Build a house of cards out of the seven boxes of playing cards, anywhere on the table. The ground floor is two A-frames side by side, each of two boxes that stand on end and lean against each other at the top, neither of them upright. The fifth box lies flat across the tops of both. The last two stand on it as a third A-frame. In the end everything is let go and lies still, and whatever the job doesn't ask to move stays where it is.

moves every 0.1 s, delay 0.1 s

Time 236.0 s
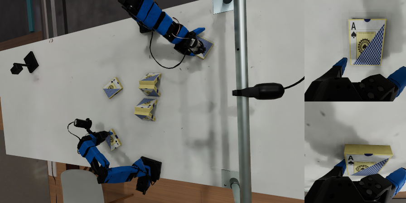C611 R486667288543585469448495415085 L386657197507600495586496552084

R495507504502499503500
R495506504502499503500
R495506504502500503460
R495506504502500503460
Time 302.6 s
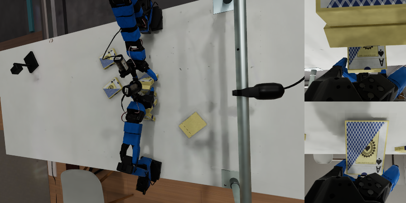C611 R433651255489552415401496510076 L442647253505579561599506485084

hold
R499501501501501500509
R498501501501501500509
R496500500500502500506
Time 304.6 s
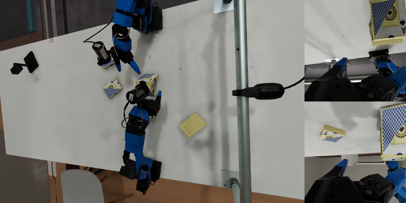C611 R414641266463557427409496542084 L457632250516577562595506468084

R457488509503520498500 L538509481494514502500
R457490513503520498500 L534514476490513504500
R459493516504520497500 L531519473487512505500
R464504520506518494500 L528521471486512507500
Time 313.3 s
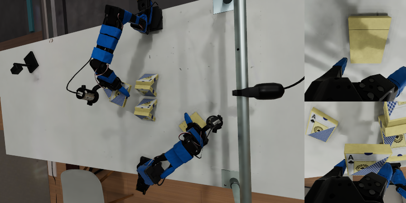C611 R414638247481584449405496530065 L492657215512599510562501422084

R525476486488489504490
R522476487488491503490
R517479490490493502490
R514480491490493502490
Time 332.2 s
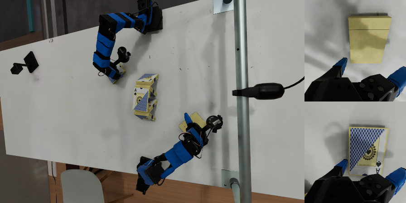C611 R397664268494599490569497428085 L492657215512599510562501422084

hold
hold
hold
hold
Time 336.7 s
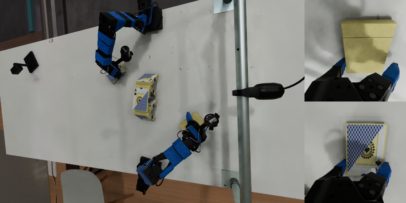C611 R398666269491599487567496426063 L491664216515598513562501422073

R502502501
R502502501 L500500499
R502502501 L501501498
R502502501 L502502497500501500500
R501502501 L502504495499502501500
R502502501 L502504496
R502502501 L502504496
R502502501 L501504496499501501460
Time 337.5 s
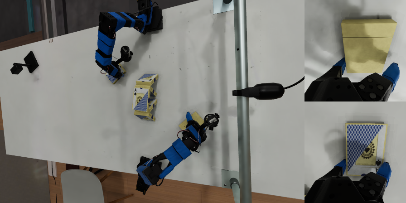C611 R398666269491599487567496426063 L491664216515598513562501422073

R502502501 L501503496499501501460
R502502501 L501503497499501501460
R502502501 L501504496499501501460
R502502501 L501504496499501501460
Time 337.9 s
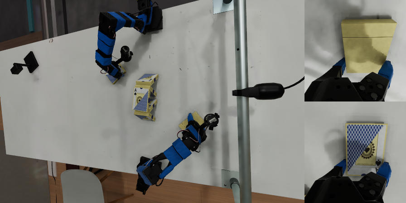C611 R398666269491599487567496426063 L491664216515598514562501422063

R502502501 L501503497
R502502501 L501503496
R502502501 L501503496
R501502501 L502503497
R502502501 L501503497
R502502501 L501504497
R502502501 L501503497
R501502501 L501503496
R502502501 L501504497
R502502501 L501503497
R502502501 L501503497
R502502501 L501503497
R502502501 L501504496
R501499500499500500490 L502500497500501500490
R499495498498500501490 L503496499501501499490
R497487495495500504490 L506488501504501496490
R495480491492500506490 L509480503506501493490
R493472488489499508490 L511472505508501491490
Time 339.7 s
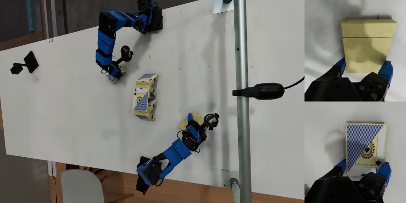C611 R398666269491599486568496427063 L491664216516598514562501422063

R486463485485499511490 L514464508510501488490
R483458483484492515490 L516456511512500485490
R482455483484484518490 L517449514515500482490
R484456486487474522490 L513447515517499481490
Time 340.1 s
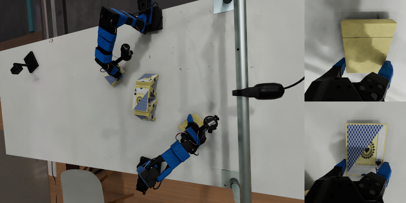C611 R399660266486597479574496433063 L492660216520597517562502421063

R485455487489469526490 L509449514517498480490
R487454489490467528490 L505449514518497480490
R488454489492467529490 L503447514519497479490
R489453490493468531490 L500446515519496479490
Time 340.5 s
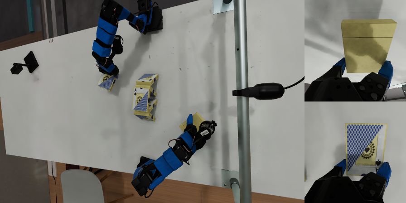C611 R397650262476590464595515474063 L494649218535588531563503422063

R490453491494469533490 L499446514519496479490
R491452492495470534490 L498446513519496479490
R492452492496472535490 L498445513520496479490
R494452493496472536490 L496446511520496480490
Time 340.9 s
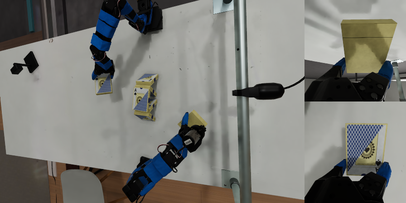C611 R397640258466580451585549521063 L493637222548574547567504426063

R495453495497473537490 L494446510520496480490
R498457496499474537490 L489451509519495482490
R500459497500475537490 L485455508518494483490
R503463498502475537490 L481460505518494484490
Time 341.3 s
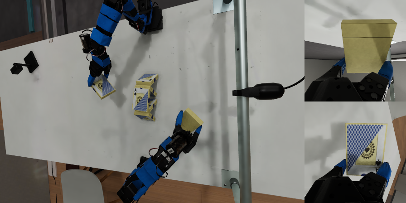C611 R398632256459569440541573555063 L490628226556557561571505430063

R505464499503476538490 L478462503518493485490
R506465500503477538490 L477464502517493486490
R506465500502478539490 L477465501517493487490
R505466501502479539490 L476465500518493487490
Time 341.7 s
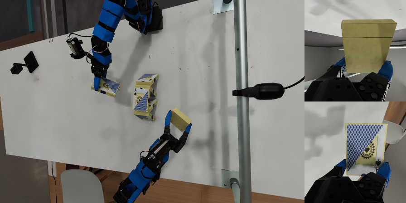C611 R402628255457559432482568571063 L482624227555542572578505437063

R505466502502480540490 L477466499518493487490
R505466503502481540490 L477466498519493488490
R506467503502482540490 L477466497519493488490
R505468503501484538490 L479467496518493489490
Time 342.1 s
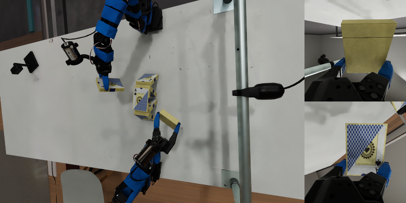C611 R405625254457549424432537563063 L473621227551528581584506446063

R503469504500486536490 L481468495518494490490
R501471504498491528490 L485470496516495491490
R500472504495495520490 L489471496514497492490
R498474505493499513490 L493471497513498493490
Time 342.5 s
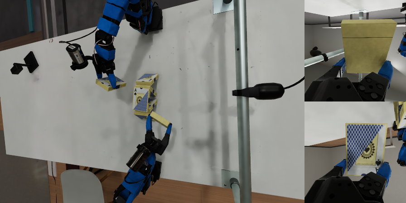C611 R407622254458542420412503548063 L468618226547518587587506452063

R496475505492501508490 L495472498512499494490
R496475504491502507490 L496474497511499495490
R496476504491501507490 L496474497511499494490
R495476505492502507490 L496473498511499494490
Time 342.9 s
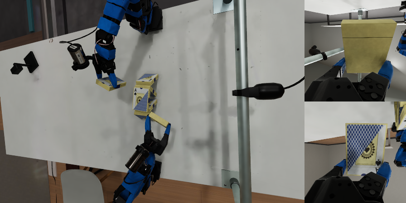C611 R408622254458541419411500546063 L467618226546516587588506453063

R496477505492501507490 L497473498511499494490
R497481504494501505490 L498479498508500496490
R498488502496501503490 L498486498505500497490
R498493501 L499493499503500498490
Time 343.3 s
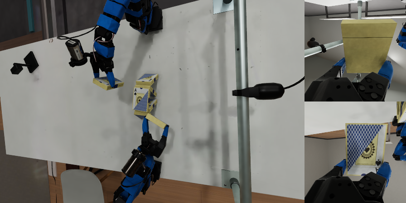C611 R408617254457534417411498545063 L466613225546508588588506454063

R498497501 L500497500
R499497501 L500498500
R499498501
L500498500
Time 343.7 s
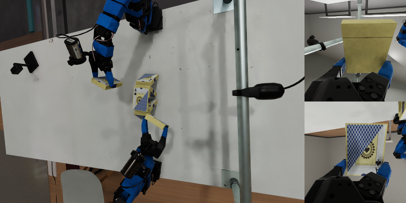C611 R407616255456533417411498546063 L466612225546507589588506454063

hold
hold
hold
R503499499500499500490 L497499501500499500490
R505499497500497500490 L494499503500497500490
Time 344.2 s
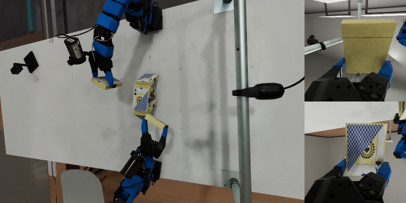C611 R407616255456533416411498546063 L466612226546506589589506454063

R512497494500495500490 L490497505501495500490
R517497492500492500490 L486497507501493500490
R521497491500490501490 L482498508502491500490
R523497491500490501490 L481498508502491500490
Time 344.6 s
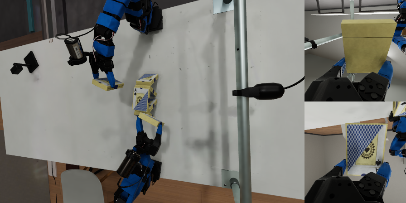C611 R411614253461531413409497541063 L461610228538503592592506462063

R524496491500489500490 L480499508501491500490
R525497491501489500490 L480499508501491500490
R524498492501489500490 L479498507501490500490
R524499493501490500490 L479498507501491500490
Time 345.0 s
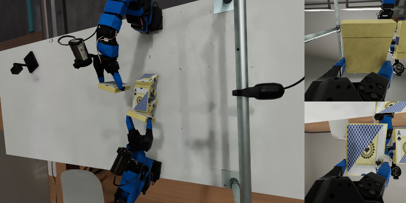C611 R420611249473529408404497528063 L452608231525500597597506475063

R521501494502491500490 L481500507500492500490
R518505494504492499490 L485502506499493501490
R513509494506494499490 L489505506498495501490
R511512494507495500490 L491508506497496501490
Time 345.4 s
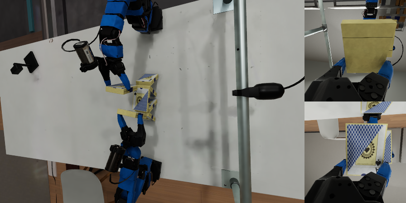C611 R427611247482531407402496517063 L445608233514499599599506486063

R509513495507496500490 L494509506496497501490
R507512495507497499490 L495507505497498501490
R506510496505497499490 L496507504497498501490
R506509497505497500490 L496506504497498501490
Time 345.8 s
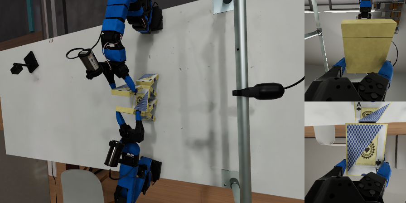C611 R430615246486538409401496513063 L442611235509502600599506490063

R506510497505497500490 L497506504497499502490
R506509496505498499490 L497506504497499501490
R505508497504498499490 L497506503
R505507498504498500490 L497504503498499501490
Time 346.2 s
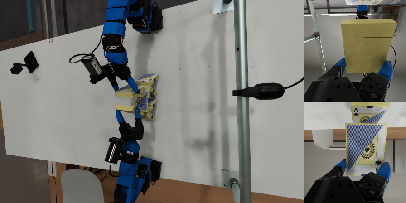C611 R431617245488542410401495511063 L440612236507505600599507492063

R504506499503498500490 L499504502
R503504499 L500503501
R503503499 L501502501
R503503500 L500503501
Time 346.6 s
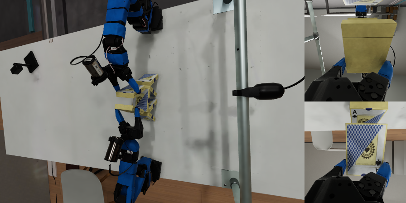C611 R431618245489544411401495510063 L440613237507506600600507493063

R502503500 L500503500
R502503499 L500503500
R502503499
R501502500
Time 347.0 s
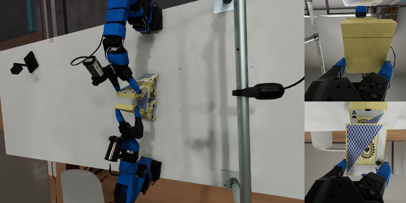C611 R432618244489545411401495509063 L440613237507506600599507493063

hold
hold
R500501500 L501502500
R500502499500500499490 L501503501499501499490
R500503497501501498490 L502505502498501499490
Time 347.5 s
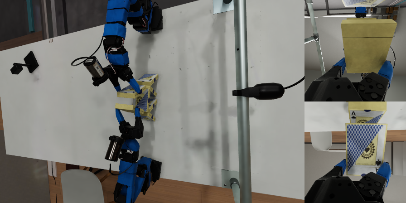C611 R432619244490545411401495509063 L440613237507507600599507493063

R500505496 L504507503497501498490
R500505497501501498490 L504506502498502498490
R500504497501501498490 L504504502498501499490
R500503498 L504503502
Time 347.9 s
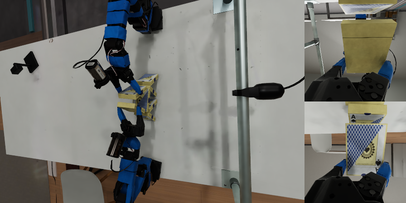C611 R432621244490547412401495509063 L440616238507511599599507493063

R500504498501501498490 L503504501498501498490
R500503498501501498490 L503503501
R500504498 L503503501499501499490
R500502499501501499490 L503502501
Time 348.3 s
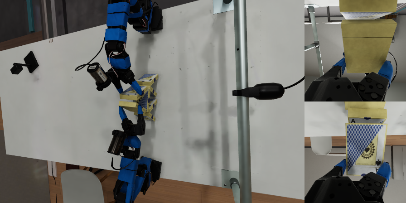C611 R432623243490549414400495509063 L440618239507514599600506492063

L502500501
L503499500
L502499500
L502499500
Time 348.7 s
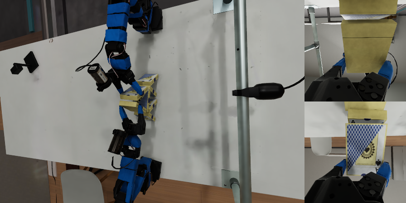C611 R432623243490550414400495509063 L440619239507514599600506492063

L503499500
L502499500
hold
hold
hold
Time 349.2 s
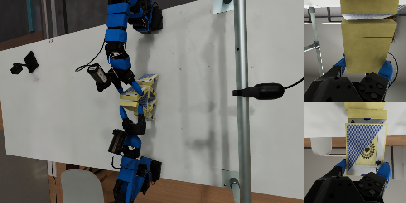C611 R432623243490550414400496509063 L440619239507514599600506492063

R500501499 L501500500499500500490
hold
R500502500501500500490 L500501500
R500503500 L500503501499500500490
R499505499502500500490 L500504501
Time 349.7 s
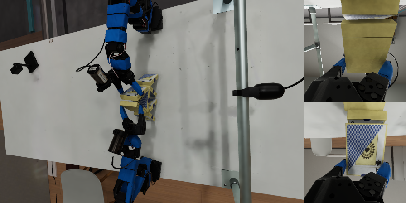C611 R432624243490550414400496509063 L441619239507515599599506492063

R499506499 L500504501498500500490
R500504499502500500490 L500503500
R500503500 L500503500
R500503500
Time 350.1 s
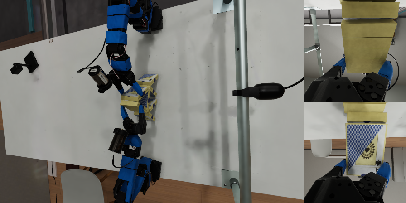C611 R432625242490552415400496509063 L441620239507516598599506492063

R500502500 L500502500
R500502500 L500502500
R500503500 L500502500
R500501500 L500502500
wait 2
L500501500499500500514
L500501500499500500513
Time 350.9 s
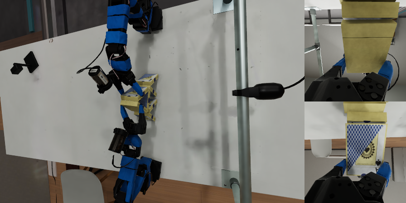C611 R432625242490552415400496509063 L441620239507516598599506492064

L501500500500500500512
L500503500
hold
hold
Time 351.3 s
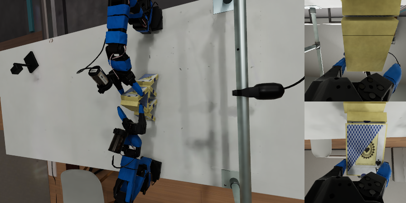C611 R432625242490552415400496509063 L441619239508515599599506492075

hold
L501500500499500500509
L502500500499501500509
L504501499500502500507
L506500499
L505500500499502500500
